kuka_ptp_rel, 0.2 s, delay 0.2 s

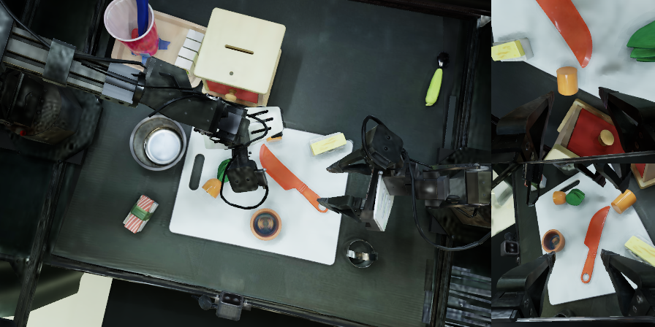R joints 8 -25 58 -16 7 49, -48 -129 134, -10 75 -65, 89 -23 -40, 61. L joints 1 14 17 14 38 60, 41 9 68, 14 -35 -93, -32 87 -38, 61. Camera -107 12 704, 12 2 -99, 19 -98 0

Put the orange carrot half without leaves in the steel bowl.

L: PTP_REL {A1 0.09, A2 0.00, A3 0.17, A4 0.18, A5 -0.23, A6 -0.16}
